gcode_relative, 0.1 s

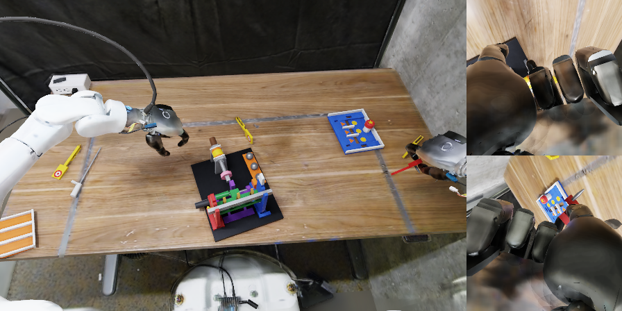R 410 -496 205, 34 -22 -91, -93 -24 -29, 10, tips -14 -155 235, -14 -173 236, 3 -143 142, 23 -147 143, 40 -148 124. L 563 167 143, 7 10 -99, 67 -74 -3, 34, tips -45 145 232, -45 189 233, -19 151 138, 1 153 133, 18 163 120. Camera 34 36 875, 55 -5 -83, -10 -100 0

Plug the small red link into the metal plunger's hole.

T1 G91 G1 X1.4 Y13.5 Z5.9 A-0.3 B-0.1 C2.1 S0.0
T2 G91 G1 X-3.4 Y6.7 Z0.7 A-0.4 B1.9 C1.9 S33.1
